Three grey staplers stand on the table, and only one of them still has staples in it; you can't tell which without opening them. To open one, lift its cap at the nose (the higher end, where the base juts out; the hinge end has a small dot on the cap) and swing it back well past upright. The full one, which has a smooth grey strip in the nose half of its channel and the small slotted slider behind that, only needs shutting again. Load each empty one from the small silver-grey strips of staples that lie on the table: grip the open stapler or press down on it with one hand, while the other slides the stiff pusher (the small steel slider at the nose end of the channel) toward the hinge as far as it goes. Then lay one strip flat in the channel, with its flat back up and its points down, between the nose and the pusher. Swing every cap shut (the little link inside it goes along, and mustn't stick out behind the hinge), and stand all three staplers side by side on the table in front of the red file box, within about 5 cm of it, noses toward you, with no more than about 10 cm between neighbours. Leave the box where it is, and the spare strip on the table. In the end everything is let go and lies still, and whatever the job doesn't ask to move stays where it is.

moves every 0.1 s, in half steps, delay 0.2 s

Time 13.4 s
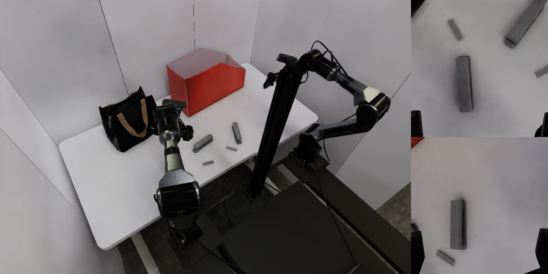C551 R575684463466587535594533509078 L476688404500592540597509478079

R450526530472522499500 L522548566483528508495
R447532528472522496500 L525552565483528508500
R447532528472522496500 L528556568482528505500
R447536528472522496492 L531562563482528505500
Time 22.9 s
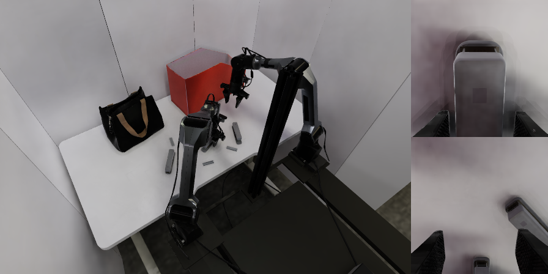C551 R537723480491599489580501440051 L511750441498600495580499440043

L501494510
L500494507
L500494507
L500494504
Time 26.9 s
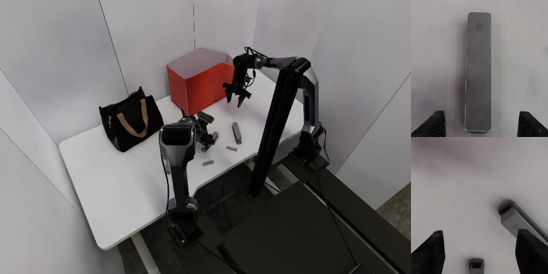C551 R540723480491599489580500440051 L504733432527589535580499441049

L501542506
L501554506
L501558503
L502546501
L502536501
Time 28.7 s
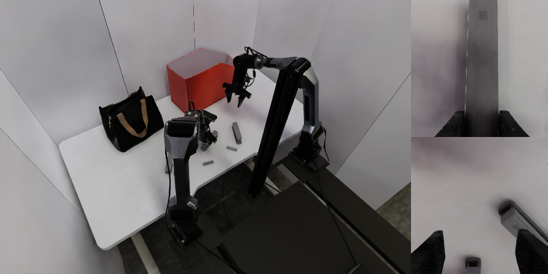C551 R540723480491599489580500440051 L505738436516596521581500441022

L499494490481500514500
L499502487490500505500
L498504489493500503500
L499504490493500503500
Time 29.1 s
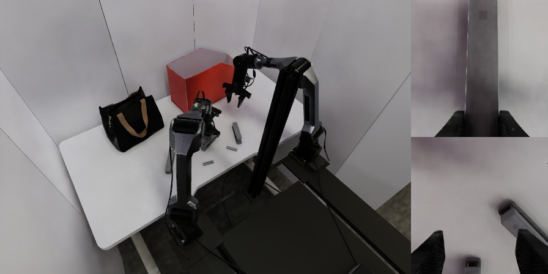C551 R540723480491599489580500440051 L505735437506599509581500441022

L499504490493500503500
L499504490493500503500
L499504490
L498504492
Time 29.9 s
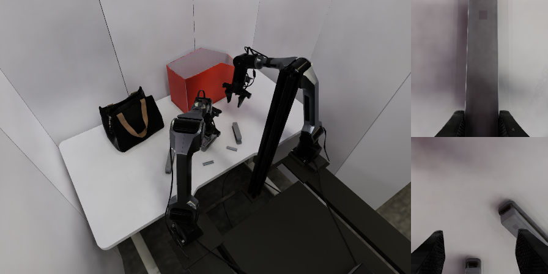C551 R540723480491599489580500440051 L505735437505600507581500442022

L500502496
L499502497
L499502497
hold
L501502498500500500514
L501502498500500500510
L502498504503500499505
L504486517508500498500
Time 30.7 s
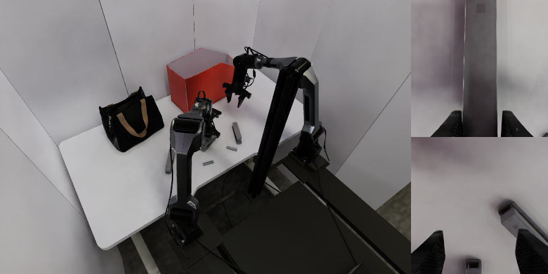C551 R540723480491599489580500440051 L505736435504600503581499441029

L504484519511500498500
L504484517508500498500
L489474495521500490500
L474466474532500480500
L472500470539500473500
L476538478540498471500
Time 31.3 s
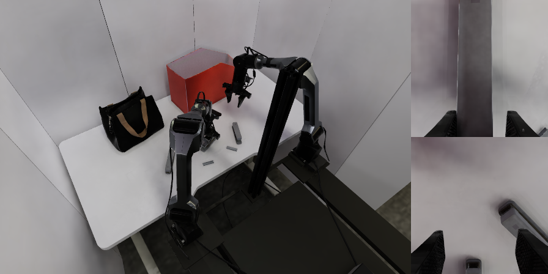C551 R540723480491599489580500440051 L504735433505600506580499440032

L493550500540496471500
L505538518542496472500
L506508525529496480477
L500488522518496490477
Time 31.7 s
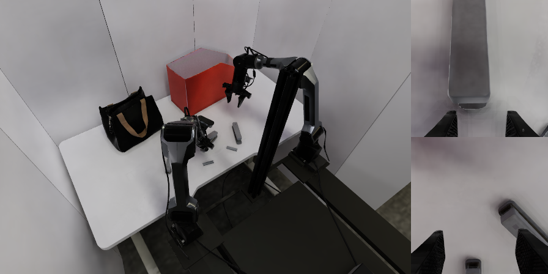C551 R540723480491599489580500440051 L502740428522594526580498440032

L501468517507494497488
L504452519
L517436532
L528430542
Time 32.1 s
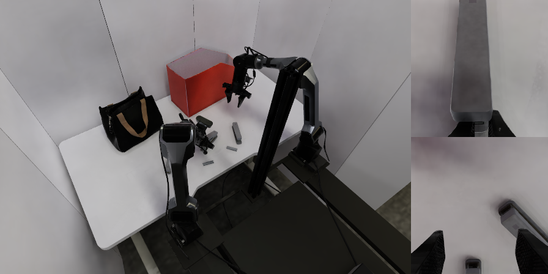C551 R540723480491599489580500440051 L503738432527589536580499441009

L529442537
L534452543
L539462551
L542470553
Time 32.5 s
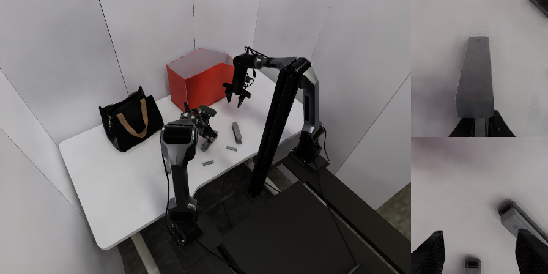C551 R540723480491599489580500440051 L507728439527589537580501440008

L545488557494498498500
L548500559494498498500
L546508555
L542520553
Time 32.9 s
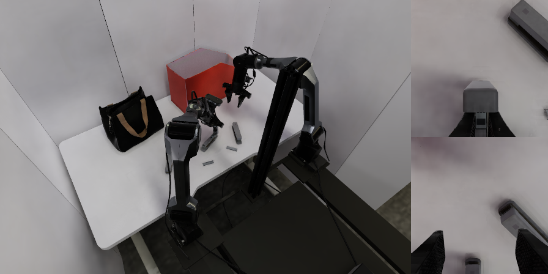C551 R540723480491599489580500440051 L514722449527589538580501441008

L542528553
L534532543
L527534532
R482500479496500507500 L503532492
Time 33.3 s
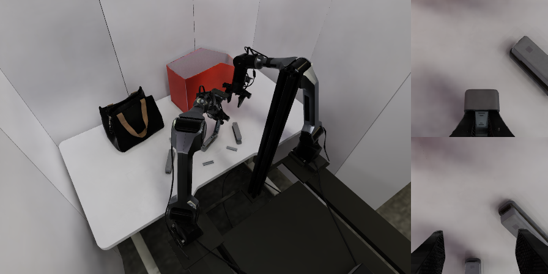C551 R540723480491599489580500440051 L520724458527589537581501441008

R466498460490500512500 L481532459
R452498441483500515500 L464532437497498501507
R444496431479498515500 L455524433501498498507
R444498431479498515500 L453516439
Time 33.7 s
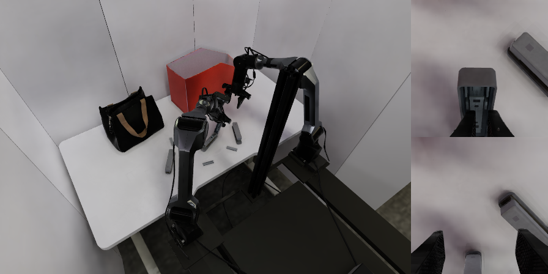C551 R538723477488598485580501439051 L522730456526590534580499440009

R462500452485498509500 L450516440504496498505
R479504473491498504500 L451516438504496498505
R494506487 L454516442
R497508493 L468510461
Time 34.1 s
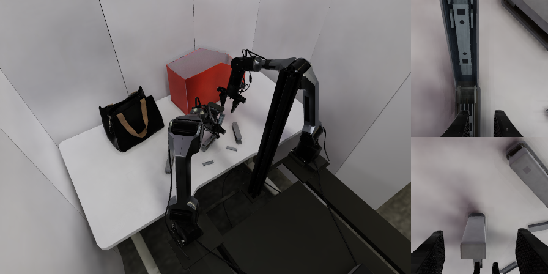C551 R530721468480595477579502439051 L515734444526590534580499440017

R496508495 L472508470
R496508495 L474508474
R496508495 L475508472
R496504495 L476508475
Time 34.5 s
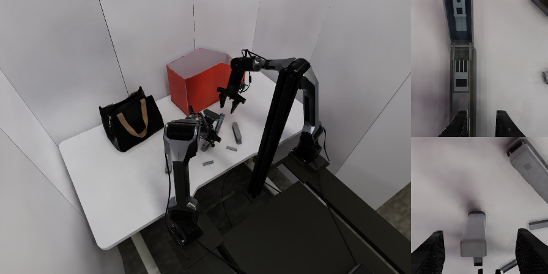C551 R530721468480595476579501439051 L511736436527590534580499440018

L480506480
L481504485
L483504487
L484504488
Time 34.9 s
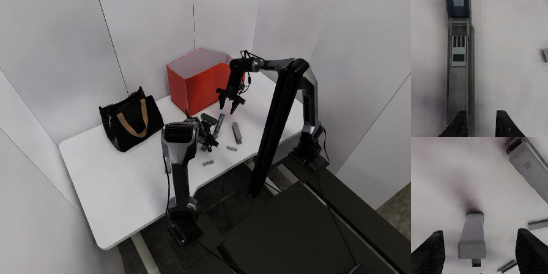C551 R530722467481595475580500440051 L508737432527590535580499440018

L484504488
L484504488
L488502492
L490500496
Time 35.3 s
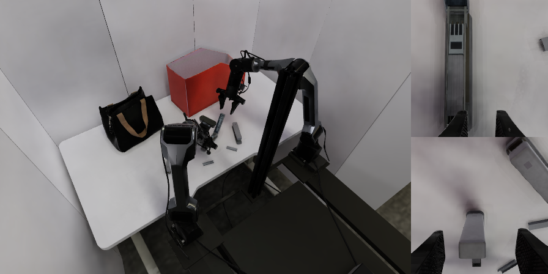C551 R529722467481595475580500440051 L507737429528590535580499440018

L493500500
L492500502
L493500500
L493500500
L493500500
L496500500
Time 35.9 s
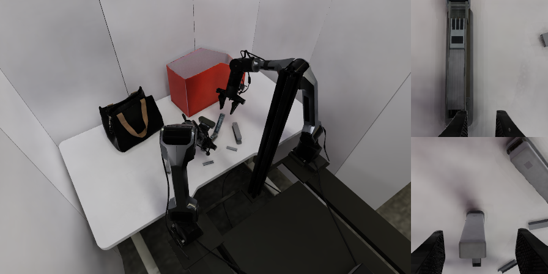C551 R529722467481595475580501440051 L506737429528589535580499440018

hold
hold
hold
hold
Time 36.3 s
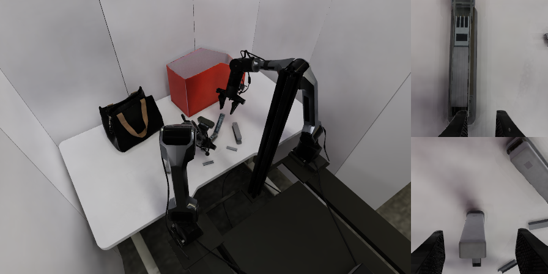C551 R529722467481595475580501440051 L505737429527589536581499441018

R508522514501500498483 L485488483495500504507
R512546529499498497483 L468474468491500506507
R507560523498498496466 L451474447485500509511
R500564514498500496474 L441484432481502512508
R493560503499500497487 L438494425478500512500
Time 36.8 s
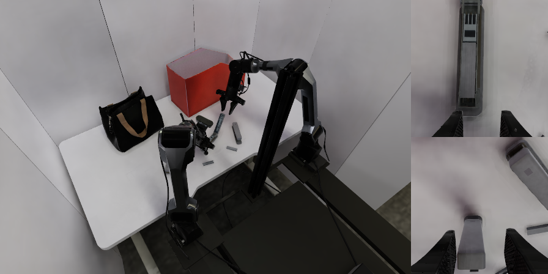C551 R530726468483595474581499441029 L502734427525590536581501442027

R492534495500500496492 L437496424477500514508
R494510491502500497493 L437494427477500514507
R494490487503500495500 L436494426477500514500
R490474482506502494500 L458498447482500510500
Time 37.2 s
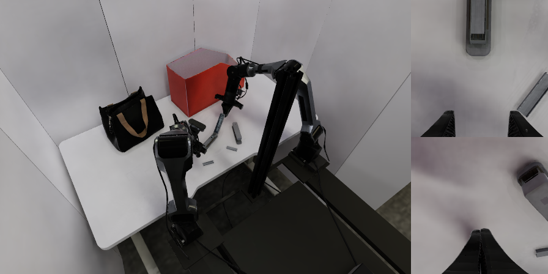C551 R529734470484595474581498442000 L492732417519594528581501442037

R486460474510502492500 L478502467487502506500
R476450459514502490500 L495504482492502502500
R467446448516502489500 L499502490
R476456456513502491500 L498502492
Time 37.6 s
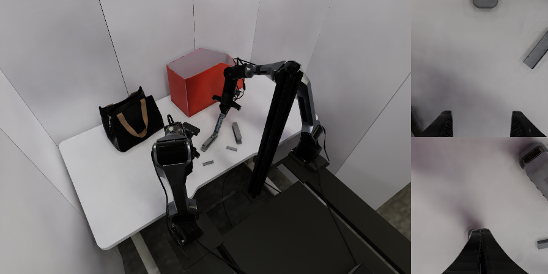C551 R526731466486596476581497442000 L485731410514597521581500442039

R473468452514502492500 L500502493
R468476446514502492500 L500502493
R465482447516502494500 L500502496
R462494440517502492500
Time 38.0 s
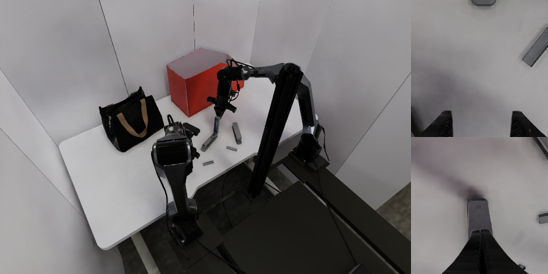C551 R520726458491598483582498442000 L485731410514597520581500441039

R462512440517504492500
R468520446515504491500
R469538452514504490500
R468544461514504490500
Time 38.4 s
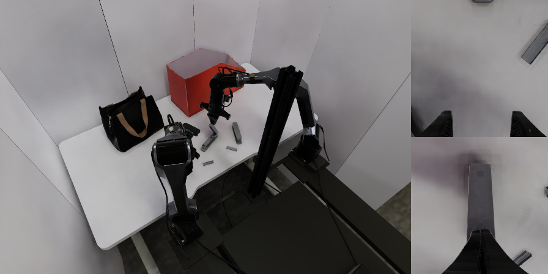C551 R513725447494599491582500442000 L485731409514597519581500441039

R471546467514504490500
R481532481510502492500
R488528490508502495500
R490526496
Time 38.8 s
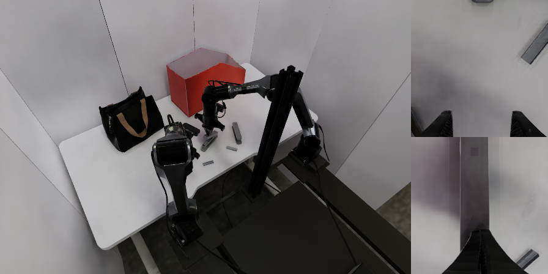C551 R508732439500600497582498442000 L485731409514597519581500441039

R492528497
R492526497503502499500
R491522499
R493516500
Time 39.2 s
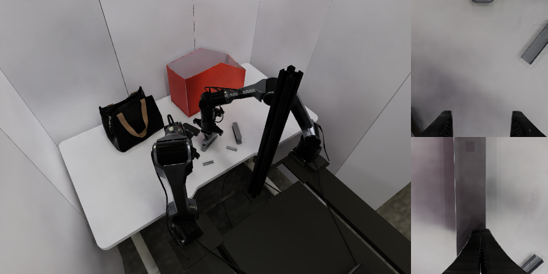C551 R507736437503600498581496442000 L485731409514597519581500441039

R494514501
R494514501
R494516501
R496518502
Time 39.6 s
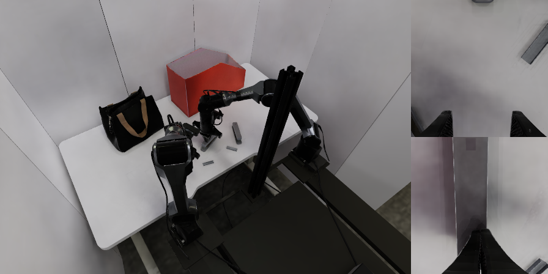C551 R506739436503600498581496442000 L485731409514597519581500441039

R499514502
R499514502
R499514502
R499512502
R499514502
R499512502
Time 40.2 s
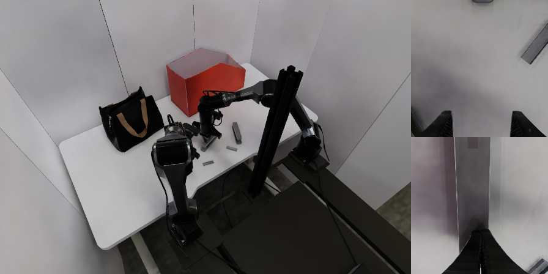C551 R506740436503600498581496442000 L485731409514597519581500441039

R499512502
R499512502
R499506502501500498516
R501498503501500498516
R497492505505502496532
R496488510507502493521
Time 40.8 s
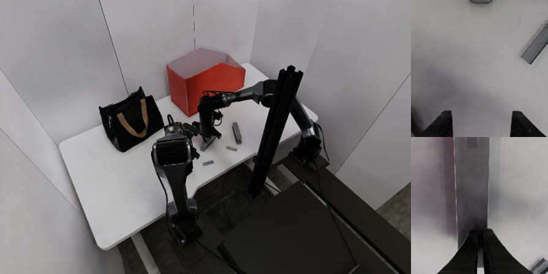C551 R506740436503600499581497442010 L485731409514597519581500441039

R497490508509502494529
R506492506507502493519
R508508505504502493510
R508522505503502495500
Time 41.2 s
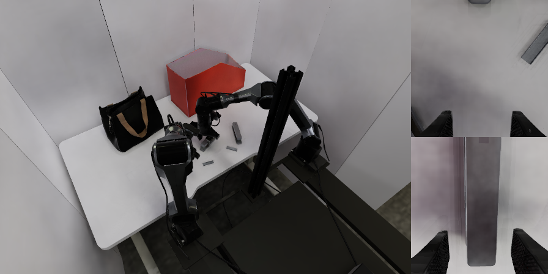C551 R504740436503600501581498441049 L485731409514597519581500441039

R507526504
R505524503
R505522503
R505518503
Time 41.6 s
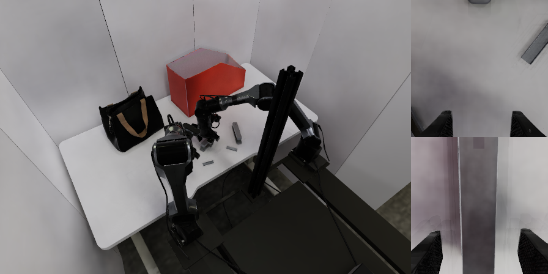C551 R504744436506600502580497441055 L485731409514597519581500441039

R507514504
R507514504
R507514504
R507512504
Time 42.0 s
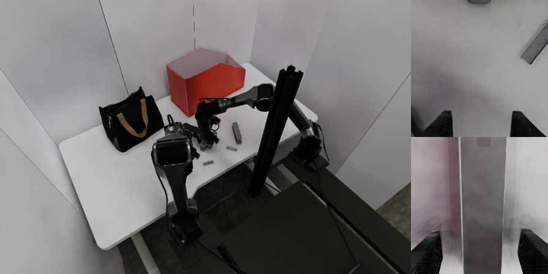C551 R504747436505600503580498441055 L485731409514597519581500441039

R507506504
R507502504
R507502504501500498486
R508502505501500498486
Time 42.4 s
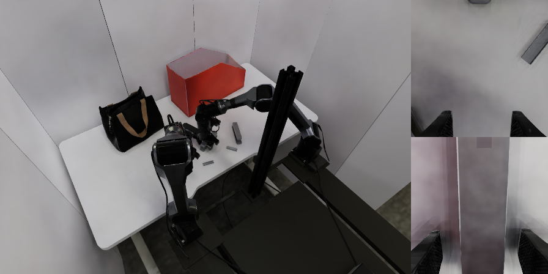C551 R504750436505600503580498441055 L485731409514597519581500441039

R510500504500500496492
R512500503
R513500501
R513500501
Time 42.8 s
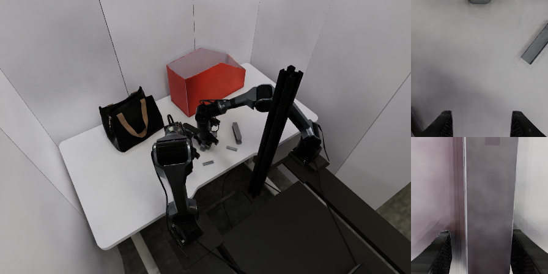C551 R503750437503600503581499441041 L485731409514597519581500441039

R512500503500502496460
R512500503500502496460
R511502502500502496474
R509500501500500496474
R509500501500500496475
